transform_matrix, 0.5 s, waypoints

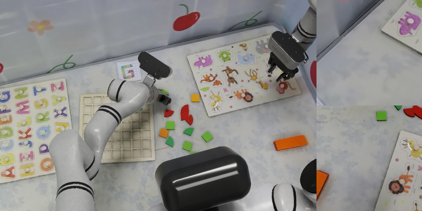R 374 -380 132, -6 16 -98, 94 35 0, 30. L 451 -61 15, 28 -38 -88, -80 -60 0, 23. Camera -47 97 1212, 36 -11 -93, -28 -96 0
right matrix: -0.346 0.937 -0.059 0.374 0.922 0.351 0.163 -0.380 0.174 0.002 -0.985 0.132; gripper: 0.030
left matrix: 0.534 -0.797 0.282 0.451 -0.704 -0.603 -0.375 -0.061 0.469 0.002 -0.883 0.015; gripper: 0.023

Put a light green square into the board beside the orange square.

right matrix: -0.346 0.937 -0.059 0.374 0.922 0.350 0.164 -0.380 0.174 0.003 -0.985 0.132
left matrix: 0.633 -0.715 0.298 0.444 -0.638 -0.699 -0.323 -0.028 0.439 0.015 -0.898 0.040; gripper: 0.020
